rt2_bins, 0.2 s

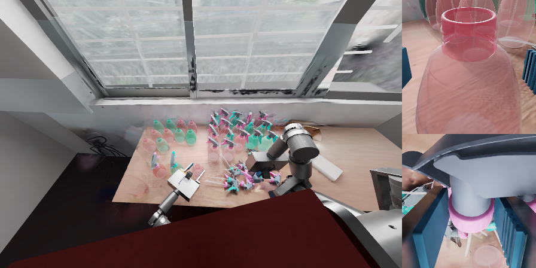R 194 -309 191, -9 10 -99, 13 99 8, 30. L 315 -40 106, 67 -70 -25, -72 -69 -1, 74. Base. Head -11 51. Camera 60 -15 754, 61 -12 -78, -20 -98 0

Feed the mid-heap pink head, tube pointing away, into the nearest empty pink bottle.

0 128 128 128 128 128 128 176 126 128 124 117 118 129 1 128 128 128 128 128
